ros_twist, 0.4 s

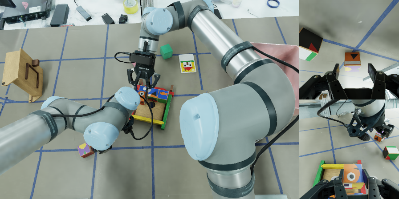R 515 38 115, -76 21 -62, 27 96 0, 45. L 327 230 64, -26 56 -79, -91 -42 0, 65. Camera 177 -20 801, 41 3 -91, -2 -100 -4

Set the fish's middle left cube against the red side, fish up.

right_twist: {linear: {x: 0.003, y: 0.001, z: -0.090}, angular: {x: 0.00, y: 0.00, z: 0.00}}
right_gripper: {position: 0.005}
left_twist: {linear: {x: 0.000, y: 0.000, z: 0.000}, angular: {x: 0.00, y: 0.00, z: 0.00}}
left_gripper: {position: 0.065}
